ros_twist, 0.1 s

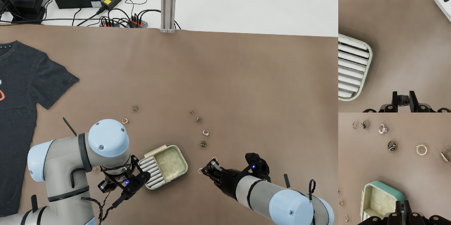R 338 -165 96, 37 42 -83, -62 -55 -56, 8. L 298 101 94, -17 4 -98, -72 67 15, 20. Camera 211 -28 844, 40 -1 -92, 3 -100 3

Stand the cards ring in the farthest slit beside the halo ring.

right_twist: {linear: {x: 0.011, y: 0.042, z: -0.004}, angular: {x: -0.29, y: -0.41, z: 0.51}}
right_gripper: {position: 0.000}
left_twist: {linear: {x: 0.036, y: -0.027, z: -0.015}, angular: {x: -0.26, y: 0.24, z: -0.10}}
left_gripper: {position: 0.000}
